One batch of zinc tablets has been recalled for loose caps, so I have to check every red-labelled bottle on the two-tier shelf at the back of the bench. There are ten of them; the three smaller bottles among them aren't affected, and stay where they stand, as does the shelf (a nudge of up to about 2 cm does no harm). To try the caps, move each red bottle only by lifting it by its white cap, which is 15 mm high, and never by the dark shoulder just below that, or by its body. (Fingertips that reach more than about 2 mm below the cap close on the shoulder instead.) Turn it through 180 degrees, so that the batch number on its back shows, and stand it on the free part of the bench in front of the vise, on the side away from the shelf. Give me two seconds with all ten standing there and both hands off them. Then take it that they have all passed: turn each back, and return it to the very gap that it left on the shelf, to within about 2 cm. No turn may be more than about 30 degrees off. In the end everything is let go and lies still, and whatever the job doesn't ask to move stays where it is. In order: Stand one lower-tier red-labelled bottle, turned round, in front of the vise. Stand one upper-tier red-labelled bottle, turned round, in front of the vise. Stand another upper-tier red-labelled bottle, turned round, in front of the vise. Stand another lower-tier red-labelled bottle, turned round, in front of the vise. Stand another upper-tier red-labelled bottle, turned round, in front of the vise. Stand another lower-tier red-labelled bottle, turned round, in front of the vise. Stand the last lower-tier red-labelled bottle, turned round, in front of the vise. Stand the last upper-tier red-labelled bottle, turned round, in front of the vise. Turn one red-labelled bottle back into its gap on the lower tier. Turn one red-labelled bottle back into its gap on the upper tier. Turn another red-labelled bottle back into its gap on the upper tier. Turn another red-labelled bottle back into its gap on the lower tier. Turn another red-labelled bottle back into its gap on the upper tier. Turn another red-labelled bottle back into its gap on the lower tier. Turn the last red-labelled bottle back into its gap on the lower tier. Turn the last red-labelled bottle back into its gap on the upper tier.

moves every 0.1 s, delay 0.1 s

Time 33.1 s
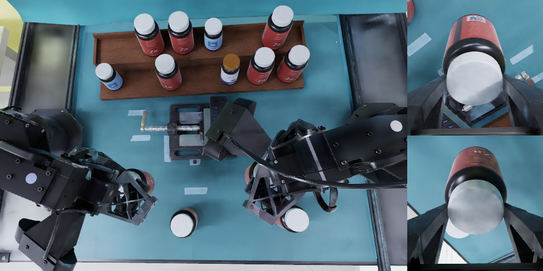C577 R530612254501600499560500580047 L464618251497600501421497561047

R501513471501513500490 L505505476499515498490
R500516469501518501490 L507509474499518498490
R500514476501513501490 L506506479499514499490
R500517475501512501490 L505508477499515499490
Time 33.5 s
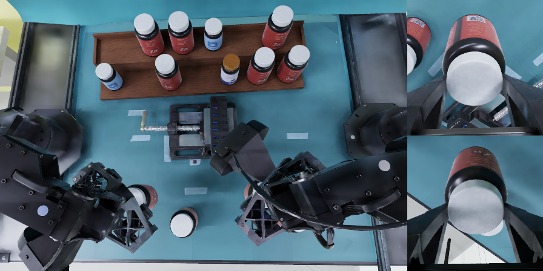C577 R530617245501600500573499568047 L465622243497600501434497575047

R499521473500517501490 L506512476499518499490
R500517478500513501490 L505509480499514498490
R501521478501513501490 L504512479499515498490
R500526478501517501490 L505518480499519499490
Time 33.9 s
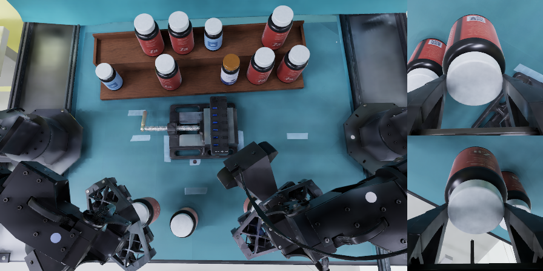C577 R530623238501600500585500552047 L466627236498600501450498586047

R500521482501513500490 L504515485499515499490
R500522487501512501490 L501517490500513500490
R500523491500513501490 L500519494500514500490
R500524493500513501490 L500520495500514500490
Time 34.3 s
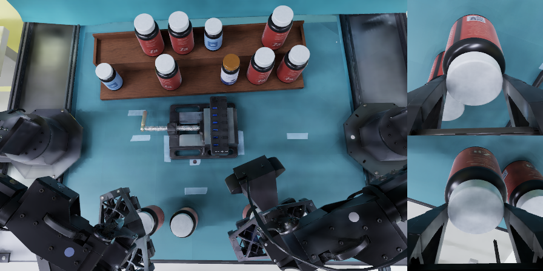C577 R530632234501600500594499535047 L467633232498600501467499594047

R501515494501508501490 L500512496500509500490
R500512496501508501490 L499511498500509500490
R501511496501509501490 L499511500500511500490
R500512498501509501490 L499511501500511500490
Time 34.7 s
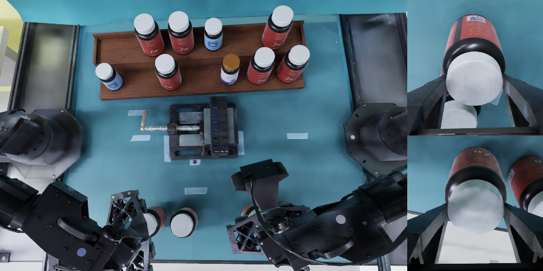C577 R530638233501600500597499523047 L467638231499600501480499598047

R500510498501507501490 L499509501500509500490
R500509498500506501490 L499508501500507500490
R500505498500504501490 L499505501500504500490
R500505499 L499505501
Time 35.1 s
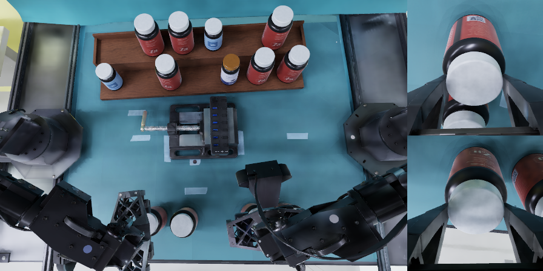C577 R530641233501600500599499515047 L467642231499600501489499599047

R500506500 L499505501
R500507501 L499507502
R500505501 L499504502
L499501502
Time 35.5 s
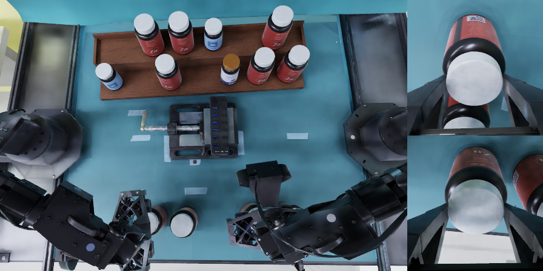C577 R530643233501600500599499514047 L467643232499600500489499599047

L499501502
L499501502
L499501502
L499501502
L500501502
L499501502
L500501502
R500501500501500500520 L500501502500500501520
R500501500501500500520 L499501502500500501520
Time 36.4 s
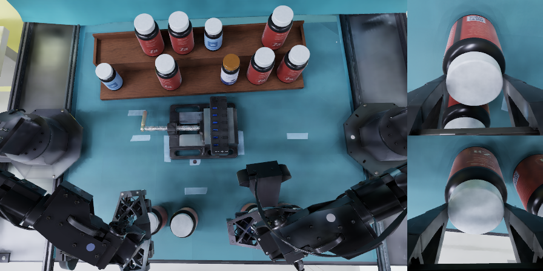C577 R530643233500600500599499514052 L467643232499600501490499599052

R500500500501500500513 L500501502500500501514
hold
hold
hold
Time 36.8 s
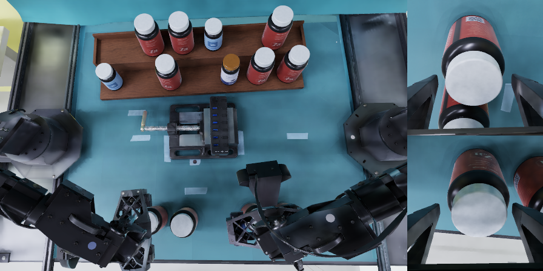C577 R530643233500600501599500514065 L467644232498600500490499599065

hold
R500490498500498501500 L500489500500499500500
R500481499500497500500 L500478500500498500500
R499473505499493501500 L501465503499493499500
R499468512498490502500 L503454504499489497500
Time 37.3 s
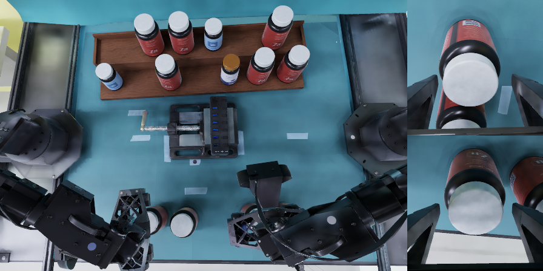C577 R531641234503600503598497518065 L466640233495600502488497599065

R498469521498489502500 L503452512499487497500
R497473529498490502500 L503453519499488497500
R496480523498495503500 L503467515498492497500
R499486525498494502500 L503472520498491496500
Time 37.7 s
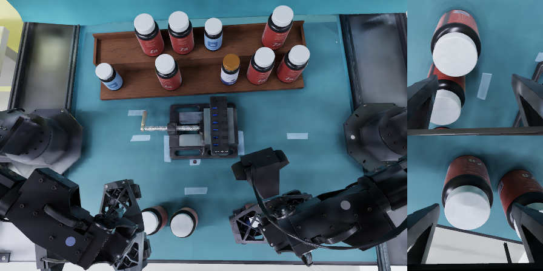C577 R531634240501600501595498530065 L466628238495600502475497597065

R502489528499491501500 L502473526499489496500
R502491523499494501500 L501478521499492497500
R501493526499495501500 L500485526499491498500
R502494530499492501500 L499489532499490498500
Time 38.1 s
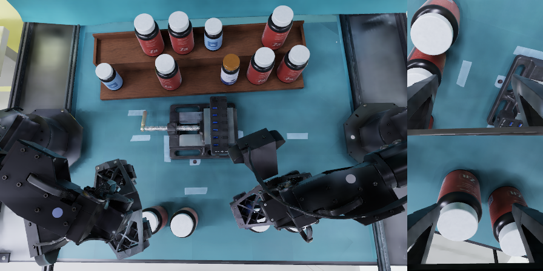C577 R532632247502600501592498540065 L467623246497600501466498594065

R501494524499494501500 L499491525499492498500
R500495526499494502500 L498493527499491498500
R502496529499491502500 L497496531500491499500
R502495522499494501500 L498496525500493499500
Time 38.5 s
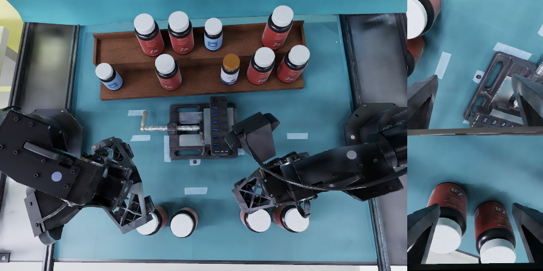C577 R533632255501600501586498551065 L466622257497600500455498589065

R501495527500495501500 L499496528500492498500
R502496529500492501500 L498496532500491498500
R503496535499489501500 L498496540500488498500
R502497539499490501500 L498496542500487499500
